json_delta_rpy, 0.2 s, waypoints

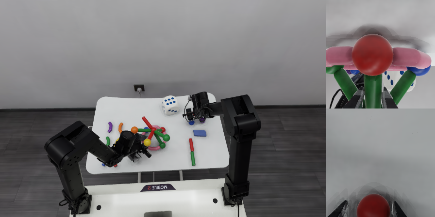R 441 -223 23, 48 9 -87, 17 -99 0, 44. L 281 38 57, 53 -58 -61, 74 67 1, 17. Camera -101 -23 925, 54 -2 -84, -5 -100 -1

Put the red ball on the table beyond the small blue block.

{"right": {"position": {"x": -0.4, "y": -1.8, "z": 0.2}, "rotation": {"roll": -0.5, "pitch": -0.2, "yaw": -0.1}, "grip": 0.54}, "left": {"grip": 0.00}}
